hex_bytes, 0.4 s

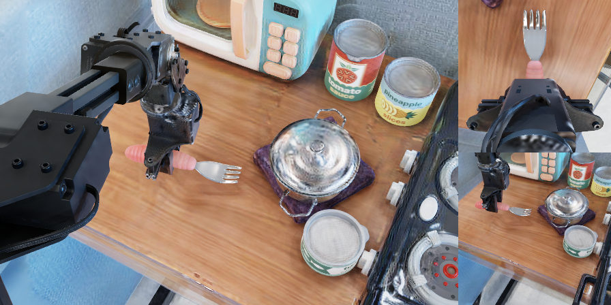R -70 529 347, -1 100 -1, -23 -2 -97, 21. Camera 582, 0 83 55, 100 0 0

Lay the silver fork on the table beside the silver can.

A259A181B7F28089AEFFF
